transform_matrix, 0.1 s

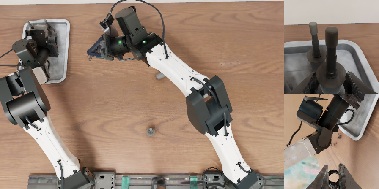R 419 226 177, -3 92 -39, 25 -37 -89, 14. L 570 436 46, 94 -10 -33, -11 -99 2, 26. Camera 28 39 888, 32 2 -95, 0 -100 -2
right matrix: 0.967 0.252 -0.031 0.419 0.126 -0.370 0.920 0.226 0.220 -0.894 -0.390 0.177; gripper: 0.014
left matrix: 0.333 -0.106 0.937 0.570 -0.020 -0.994 -0.105 0.436 0.943 0.016 -0.333 0.046; gripper: 0.026

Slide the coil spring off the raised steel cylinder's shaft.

right matrix: 0.965 0.261 -0.031 0.419 0.129 -0.366 0.922 0.226 0.229 -0.893 -0.387 0.179; gripper: 0.000
left matrix: 0.324 -0.093 0.941 0.571 -0.028 -0.996 -0.089 0.440 0.946 0.002 -0.326 0.047; gripper: 0.000
